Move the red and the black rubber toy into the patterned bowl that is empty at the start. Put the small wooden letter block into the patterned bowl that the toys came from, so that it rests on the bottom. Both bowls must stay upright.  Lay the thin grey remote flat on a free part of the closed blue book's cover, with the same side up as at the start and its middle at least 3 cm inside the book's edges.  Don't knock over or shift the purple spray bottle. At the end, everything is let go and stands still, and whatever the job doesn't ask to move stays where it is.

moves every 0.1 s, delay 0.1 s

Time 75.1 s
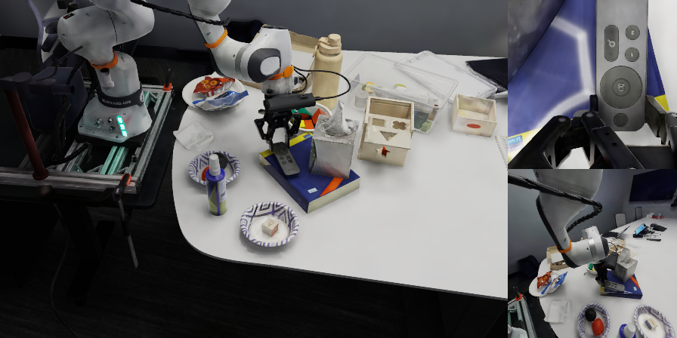C543 R520729511507596473404499471047e442579510

R512508501
R511508501
R510507501
R507506502
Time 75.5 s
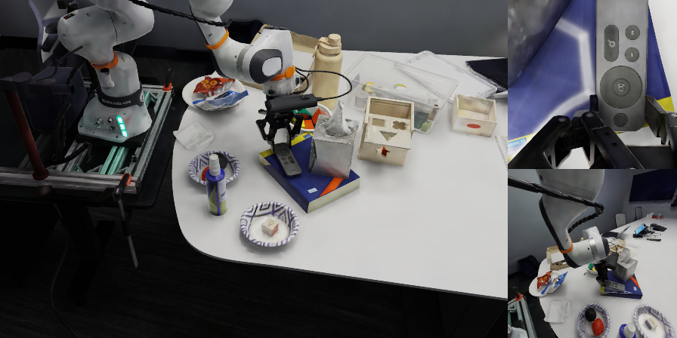C543 R522729511507596473404499471047e443580510

R504504501
hold
hold
R499498500
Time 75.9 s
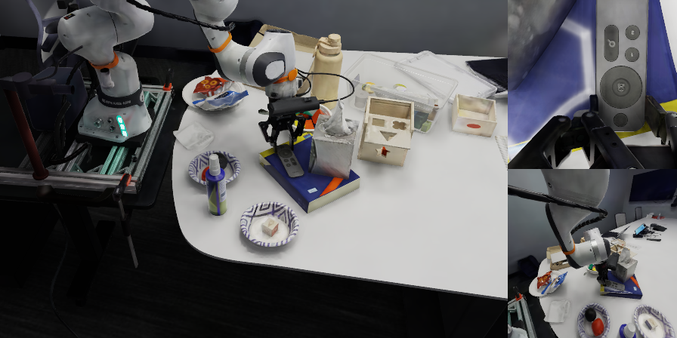C543 R524731512507596474404500472047e445582508

R498498500
R498498500
R498498500
R498498500
R498498500
R498498500
R498498500
R498498500499500500514
R498498500499500500514
R498498500499500500514
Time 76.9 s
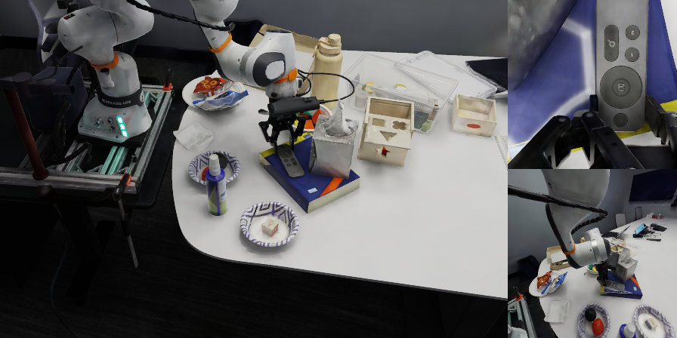C543 R524731512508596474404500472050e445582508

R498498500500500500508
R499498500
hold
hold
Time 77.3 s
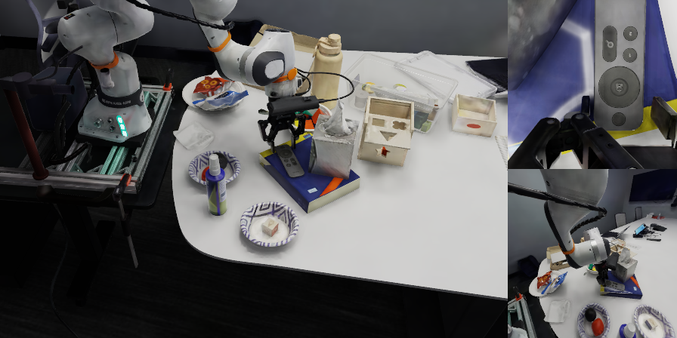C543 R524731511508596474404500471061e445581509

hold
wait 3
R498488502
R497476504
R491458507
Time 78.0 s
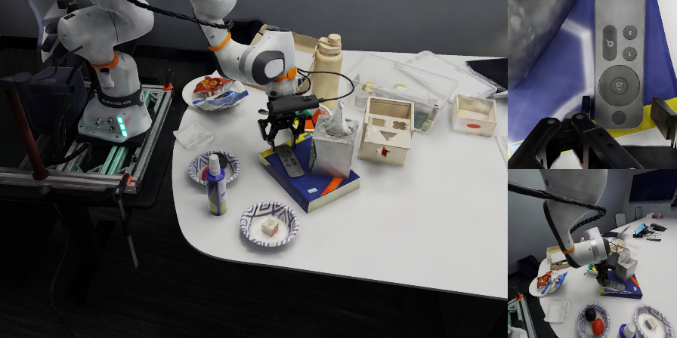C543 R524730512508596474404500472060e445581509

R486445506
R477438505498498500500
R471437503496498500500
R467442501495497501500
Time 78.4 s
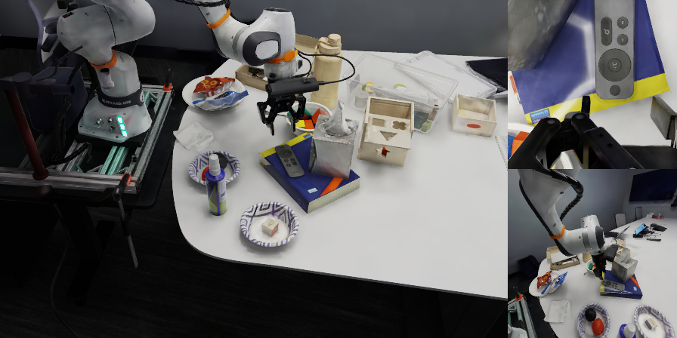C543 R522716517508597478403502474060e435572520

R465448498494497501500
R474463493493497500500
R484475491492496499500
R492487493494496499500
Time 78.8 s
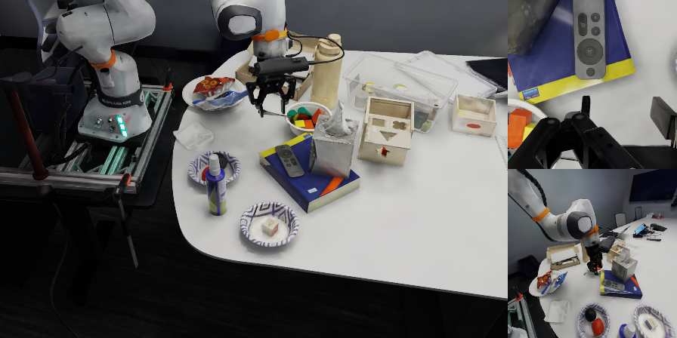C543 R514703519507597477403500475060e422565545

R497495497498497500500
R500499501501497500500
R502500503502497501500
R503500502502497501500
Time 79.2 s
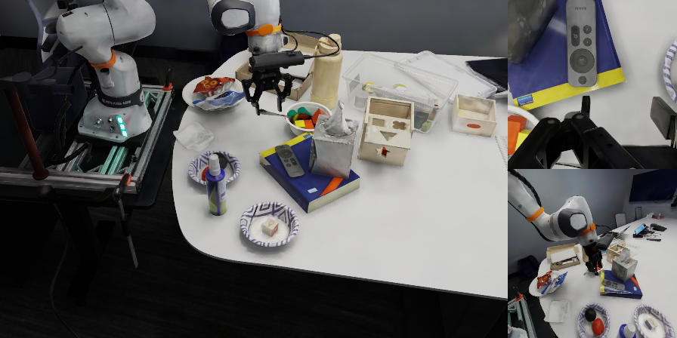C543 R512700517508596472404500474060e418564552

R502500502
R502500501
R502500501
R502500501
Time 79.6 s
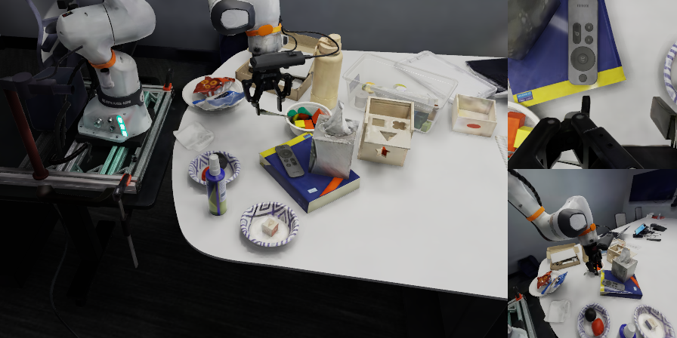C543 R512701517508596473404500472060e418564552

R502500501
R502500502
R502500502
hold
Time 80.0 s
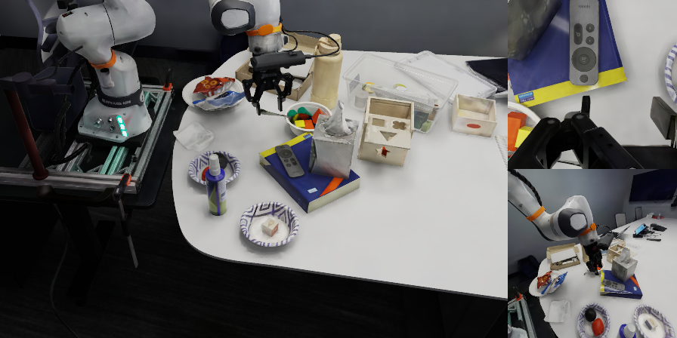C543 R513700517508596474404500471060e418564552

hold
hold
hold
hold
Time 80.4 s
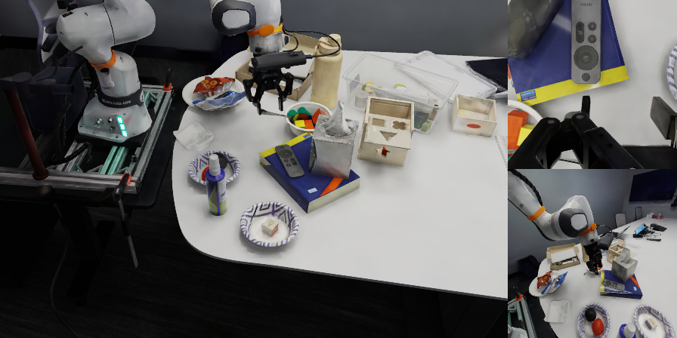C543 R513700518508596474404500471060e419564551

hold
hold
hold
hold
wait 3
